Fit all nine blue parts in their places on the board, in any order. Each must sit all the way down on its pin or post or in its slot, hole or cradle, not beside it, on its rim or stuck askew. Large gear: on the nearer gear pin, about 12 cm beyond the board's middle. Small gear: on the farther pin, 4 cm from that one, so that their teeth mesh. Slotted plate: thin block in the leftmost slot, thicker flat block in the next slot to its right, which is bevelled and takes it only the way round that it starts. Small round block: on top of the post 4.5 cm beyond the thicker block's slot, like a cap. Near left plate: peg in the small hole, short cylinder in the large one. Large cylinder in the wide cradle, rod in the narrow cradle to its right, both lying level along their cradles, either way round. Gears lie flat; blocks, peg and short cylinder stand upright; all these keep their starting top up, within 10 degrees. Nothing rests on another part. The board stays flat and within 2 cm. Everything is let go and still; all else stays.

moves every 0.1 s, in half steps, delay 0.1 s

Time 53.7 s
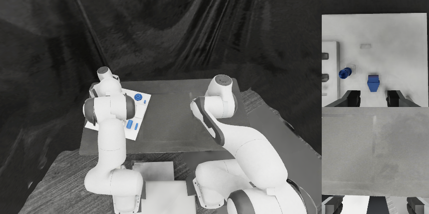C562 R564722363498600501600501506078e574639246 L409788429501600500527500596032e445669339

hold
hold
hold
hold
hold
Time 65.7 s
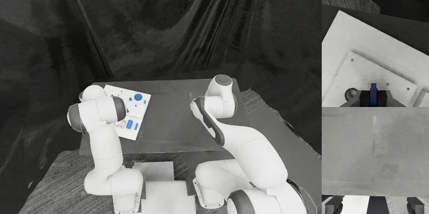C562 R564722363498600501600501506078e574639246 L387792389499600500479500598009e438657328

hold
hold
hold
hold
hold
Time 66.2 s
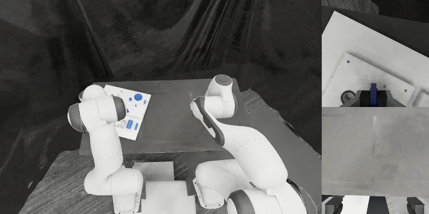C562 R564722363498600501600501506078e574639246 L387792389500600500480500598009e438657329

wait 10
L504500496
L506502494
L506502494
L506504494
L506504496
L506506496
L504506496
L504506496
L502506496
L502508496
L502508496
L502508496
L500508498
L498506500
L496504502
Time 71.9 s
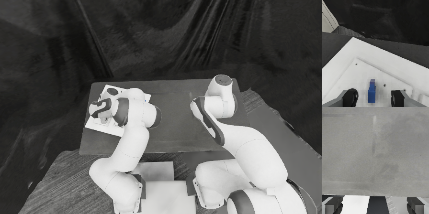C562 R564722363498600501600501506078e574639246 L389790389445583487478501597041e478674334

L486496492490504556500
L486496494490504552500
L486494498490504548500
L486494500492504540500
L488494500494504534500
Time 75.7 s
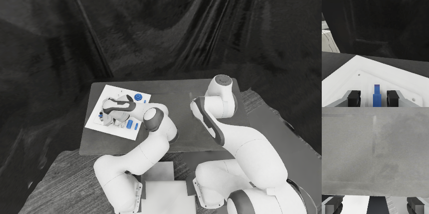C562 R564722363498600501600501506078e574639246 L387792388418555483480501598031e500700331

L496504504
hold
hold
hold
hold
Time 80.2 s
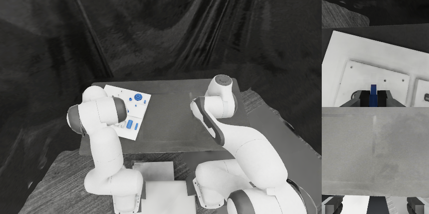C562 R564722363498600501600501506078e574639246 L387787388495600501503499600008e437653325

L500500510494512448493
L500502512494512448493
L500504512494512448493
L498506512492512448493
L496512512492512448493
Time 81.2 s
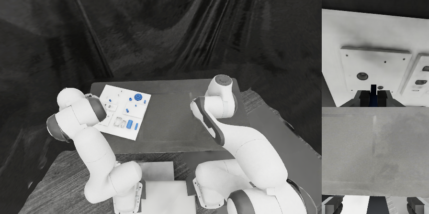C562 R564722363498600501600501506078e574639246 L389785387554583490519499598008e416660324

L488530514486512448493
L488530514486512452493
L486532512486512456493
L486532512488510464493
L488532510488508472493
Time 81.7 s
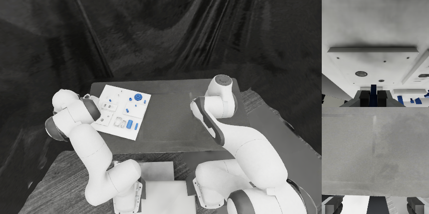C562 R564722363498600501600501506078e574639246 L388787388574565481526499597008e407672328

L488528508490504482493
L490520504492502488493
L490514502494502492493
L490510500494502494493
L492508500494502494493
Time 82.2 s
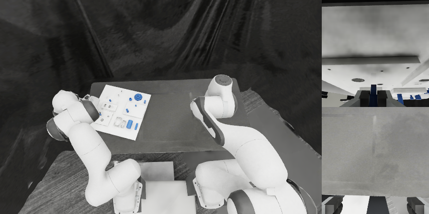C562 R564722363498600501600501506078e574639246 L388789389577560479527498596008e403679331

L492508498494500494493
L492510496494500496493
L494510498
L496506498
hold
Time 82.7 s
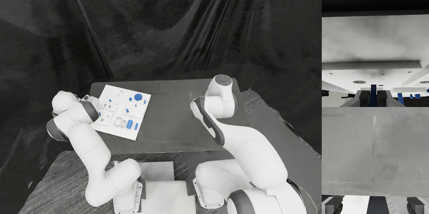C562 R564722363498600501600501506078e574639246 L387791389579557478527499596008e402681331

hold
L500496500
L500496498
L500498496
L502498496
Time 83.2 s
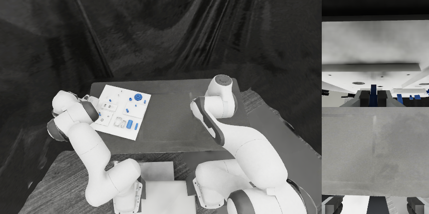C562 R564722363499600501600501506078e574639246 L387790389579557477527500596008e402682331

L502498496
L502498498
hold
L502498498
L502498498
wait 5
L502500498
L504502498
L502506498
L502508500
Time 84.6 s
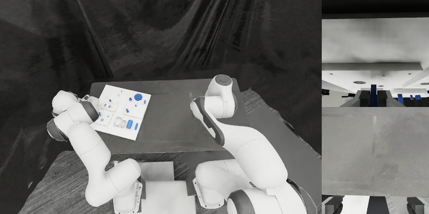C562 R564722363499600501600501506078e574639246 L387790389579557477528501596008e402682331

L500508500
L500508502
L498510502
L498510502
L498510502
L498512504
L498512504
L498512504
L498512504
L498512502
L498510502
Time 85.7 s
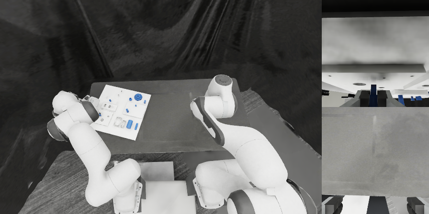C562 R564722363499600501600501506078e574639246 L387792389578558477527501596008e402682331

L498508502
L498504502
L498502504
L498500504
L498500504
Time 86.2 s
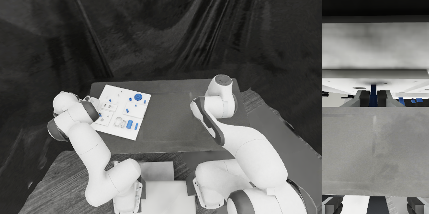C562 R564722363499600501600501506078e574639246 L387792389578558477527501596008e402682331

L498500504
L498500504
hold
hold
hold
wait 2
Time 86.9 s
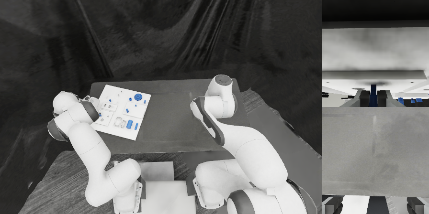C562 R564722363499600501600501506078e574639246 L387793389578558477528501596011e402683331

hold
L500500500500500500533
L500500500500500500533
L500500500500500500527
L500500500500500500505
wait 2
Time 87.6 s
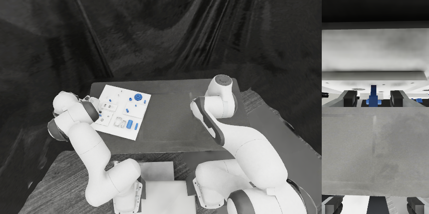C562 R564722363499600501600501506078e574639246 L387793389578558477528501596038e402682332

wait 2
L500492498
L500486498
L500482498502500508500
L502480498504500516500
L502480496508500528500
L504480490510500538500
L506480482510500546500
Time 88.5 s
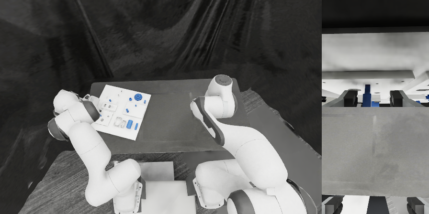C562 R564722363499600501600501506078e574639246 L386792392573566480527499596038e405679331

L508480476512500550500
L510480470512500552500
L510482466512500552500
L510484464510500554500
L508484464510498554500
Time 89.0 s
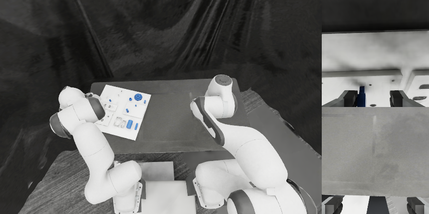C562 R564722363499600501600501506078e574639246 L386792393549586487529498596038e415668330

L508484464510496552500
L508486466510496550500
L508486466510496548500
L506486468510496548500
L506488468510496542500
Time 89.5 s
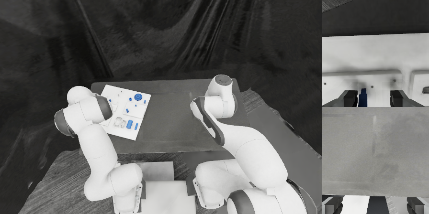C562 R564722363499600501600501506078e574639246 L386793393520598495529499596038e424660328

L506488470510496538500
L506490472508494530500
L504490472506494524500
L504490474502494516500
L502488476500496510500
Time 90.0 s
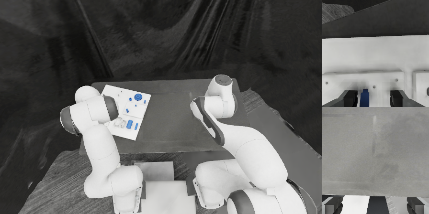C562 R564722363499600501600501506078e574639246 L387794392503600499529500596038e430658328

L502486478500496508500
L500486480500496506500
L502486480502494504500
L504486482
L504490486
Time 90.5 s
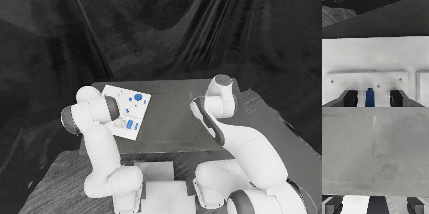C562 R564722363499600501600501506078e574639246 L386793390501600500528500596038e431657327

L504494492
hold
hold
L498504504
L498504504
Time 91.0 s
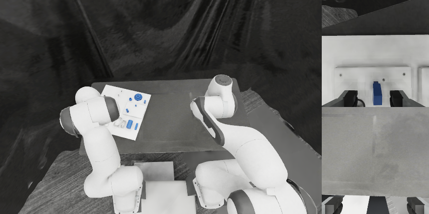C562 R564722363499600501600501506078e574639246 L387792388500600500527500596038e432655326

L498504504
L498504504
L498504504
L498504504
L498504504
L498504504
L498504504
L498504504
L498504504
L498502504
L498502504
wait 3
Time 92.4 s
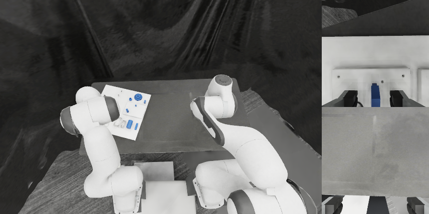C562 R564722363499600501600501506078e574639246 L387792389500600500527500596038e432656326

hold
hold
L500500498498500500462
L500500498498500500462
L500500498500500500479
L500498498500500500493
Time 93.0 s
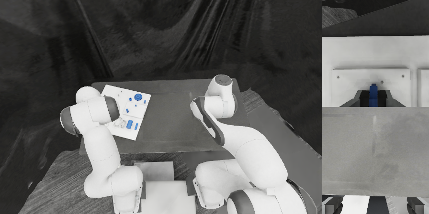C562 R564722363499600501600501506078e574639246 L387792389500600500527500596008e432656326

L500498498500500500493
L500498498500500500493
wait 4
L504492494
L506484490
L506476490
L508468490
L512464500498490500493
L516462508498482498493
L516468510498476498493
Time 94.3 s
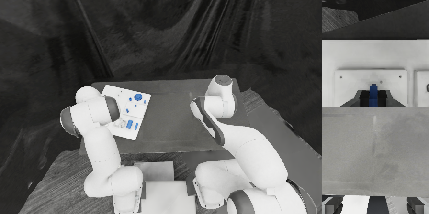C562 R564722363499600501600501506078e574639246 L386789390499600500524500597008e433655325

L514478512500472498493
L510486512500470498493
L508490512498470498493
L508492516498462496493
L510494524500456496493
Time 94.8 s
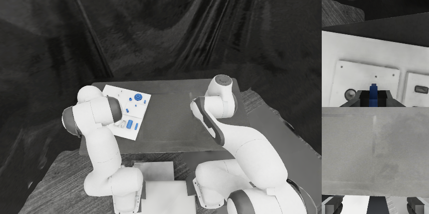C562 R564722363499600501600501506078e574639246 L388786392498600500506500600008e435654325

L510498528500450496493
L510502532500448496493
L510508532500446496493
L508510534500446498493
L508512532500446498493
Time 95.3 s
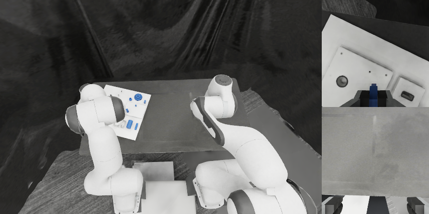C562 R564722363499600501600501506078e574639246 L389785396499600500474499597008e438655327

L508512532500446498493
L508510534500446496493
L506510534500444496493
L506510534500444496493
L506512534498446496493
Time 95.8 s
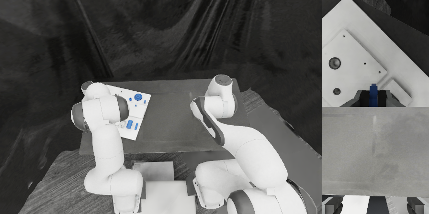C562 R564722363499600501600501506078e574639246 L390786402499600500441499581008e441658330

L508512532498446498493
L508514534500446498493
L508514534500446498493
L508514532500446496493
L504512524500460496493
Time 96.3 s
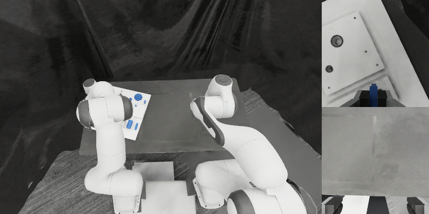C562 R564722363499600501600501506078e574639246 L391787406498600500420499559008e444661333

L504514524500464496493
L504514522500464498493
L504514522500464498493
L506516520500464498493
L506518520500462496493
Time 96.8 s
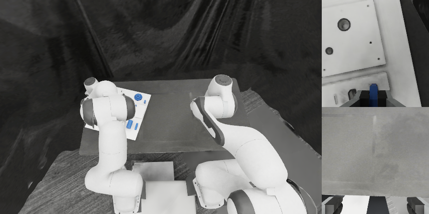C562 R564722363499600501600501506078e574639246 L391788409498600500409498541008e446664335

L506520518500464496493
L504516514500474496493
L502512510500484496493
L502508506500492496493
L502506506500494496493
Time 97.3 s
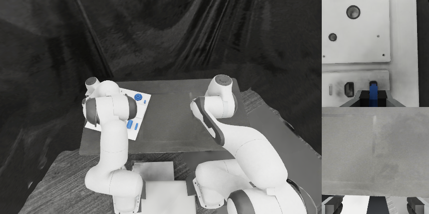C562 R564722363499600501600501506078e574639246 L392790411498600500404498527008e447666337

L504504504
L504506504
L504506504
L502504504
hold
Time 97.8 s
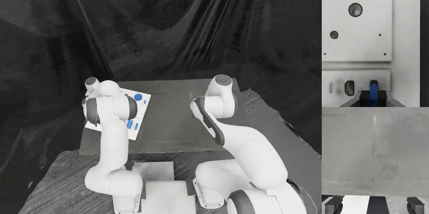C562 R564722363499600501600501506078e574639246 L392791411500600500403500525008e447667338

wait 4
L502500498
hold
hold
L502502498
hold
hold
L502504498
L502504498
L502504498
hold
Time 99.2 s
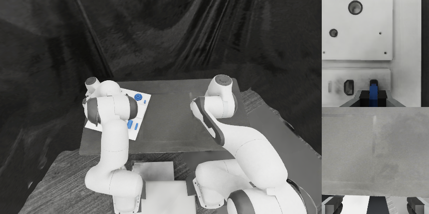C562 R564722363498600501600501506078e574639246 L392791412500600500403500525008e448668338

hold
L500502500
hold
L500502500
L500502500
L498502500
L498502498
L498504500
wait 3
L496502500
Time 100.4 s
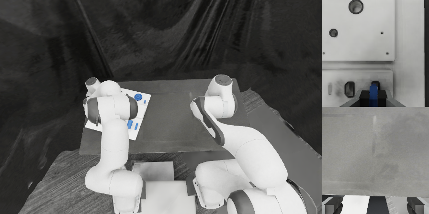C562 R564722363498600501600501506078e574639246 L393792411500600500403500526008e448668338

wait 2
L500502500
hold
L502502500
hold
L500502500
L500504500
L500504500
L500506500
L500508500
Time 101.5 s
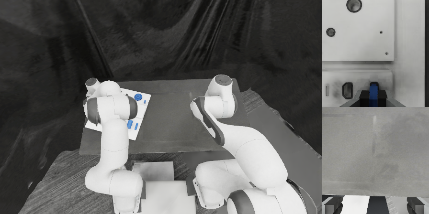C562 R564722363498600501600501506078e574639246 L392793411500600500403500525008e447668339

L500510500
L500514500
L500516500
L500514500
L500512500
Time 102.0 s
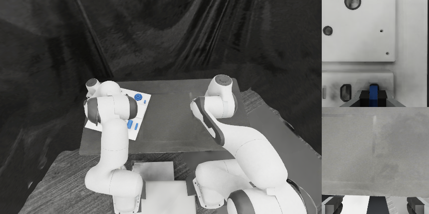C562 R564722363498600501600501506078e574639246 L392794411499600501403499525008e447669339

L500510500
L500508500
L500508500
L500506500
L500506500
L500506500
L500504500
L500504500
L500500500
L500496500
L500496500498500500521
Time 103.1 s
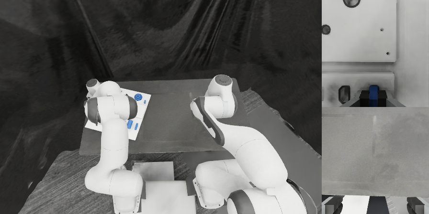C562 R564722363498600501600501506078e574639246 L392795411500600501403499525009e447670339

L500496500498500500521
L500496500498500500518
L500492504
L500492504
L500492504
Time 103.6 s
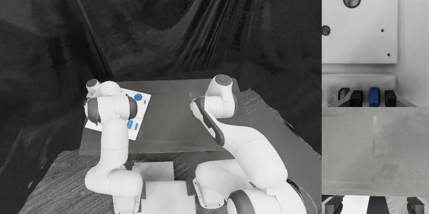C562 R564722363498600501600501506078e574639246 L392795411500600500403500525026e447670339

L500492504
L500492504
L500484498
L502478492
L502466490
L504452490
L510444492500512500500
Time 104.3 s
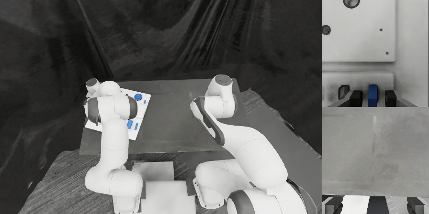C562 R564722363498600501600501506078e574639246 L392794412500600500403500526027e447669339

L516442492500524500500
L524452490500538500500
L530462486498546500500
L534472484498552500500
L538480486498554498500
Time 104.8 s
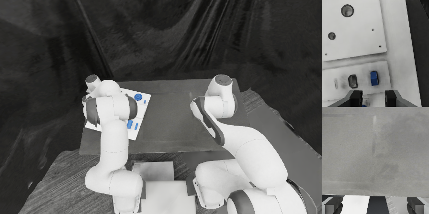C562 R564722363498600501600501506078e574639246 L395787414499600500413499549027e448665336

L538484486500554498500
L538484488500554498500
L536484488502554498500
L534484490502554498500
L532484490502554498500
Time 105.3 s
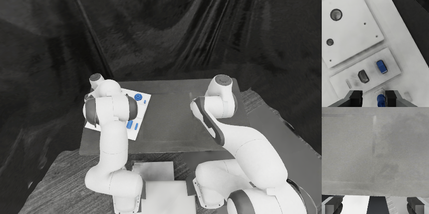C562 R564722363498600501600501506078e574639246 L401787415500600498432501573027e448664335

L530486492504556500500
L530486492504556500500
L530488492504556500500
L530488494504554500508
L530488494504554500508
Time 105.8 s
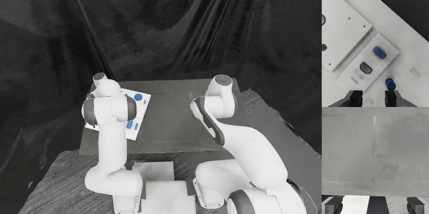C562 R564722363498600501600501506078e574639246 L406787416500600498463502593032e447663335

L530486494506554500500
L530486494506556500500
L530486494506556498500
L530486494504556500500
L528486494504556500500
